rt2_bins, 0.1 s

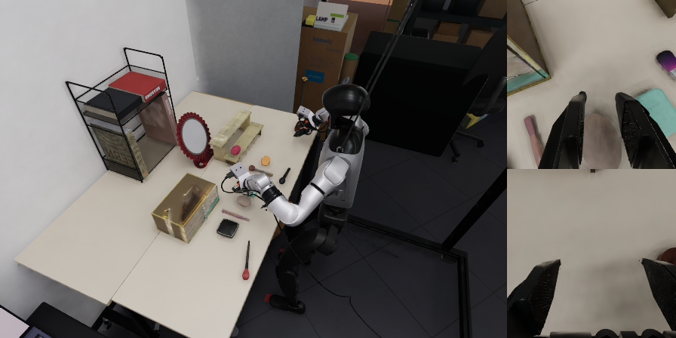R 219 -283 76, 70 2 -72, 1 -100 -1, 71. L 343 148 66, 62 -32 -72, -45 -89 1, 26. Camera -14 859 974, 26 -65 -71, -93 -37 0

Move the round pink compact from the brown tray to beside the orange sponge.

0 125 119 127 128 129 127 32 128 128 128 128 128 128 173
